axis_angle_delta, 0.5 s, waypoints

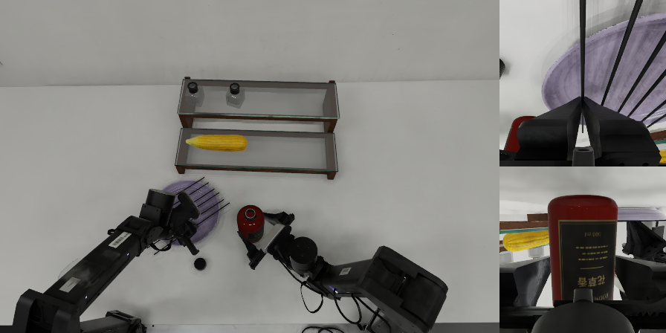R 265 7 66, 64 74 -19, -76 65 0, 69. L 274 161 23, 30 -40 -87, 81 59 1, 2. Camera -10 -7 906, 47 1 -88, -1 -100 -2

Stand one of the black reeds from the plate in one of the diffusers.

right position: 0.0 0.0 0.0; rotation: 0.40 0.59 -0.70 0.1; gripper: 2.8
left position: 0.4 -0.1 3.3; rotation: -0.84 -0.43 0.33 1.2; gripper: 0.0
